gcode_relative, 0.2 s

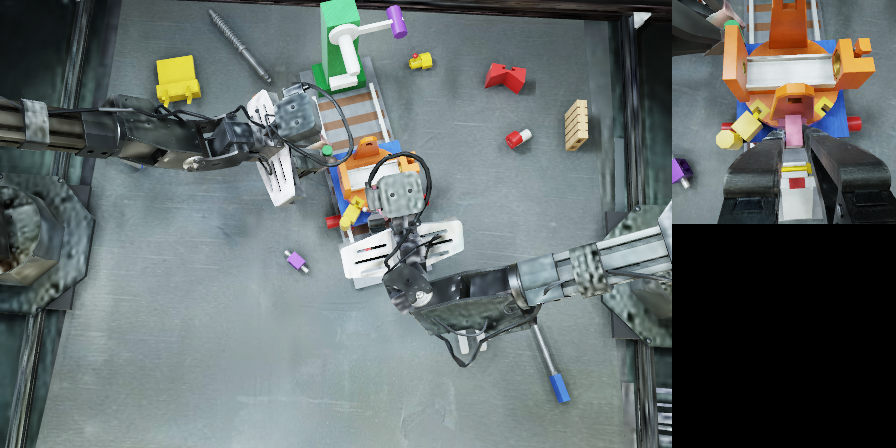R 50 -51 92, 69 20 -69, 28 -96 0, 11. L 139 32 77, 24 -75 -62, 95 32 -1, 16. Camera -184 7 948, 25 1 -97, 5 -100 1

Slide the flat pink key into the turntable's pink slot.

T1 G91 G1 X2.2 Y0.4 Z0.0 A0.5 B-0.7 C0.5 S0.0
T2 G91 G1 X0.3 Y-0.6 Z0.0 A0.0 B0.0 C0.0 S15.5
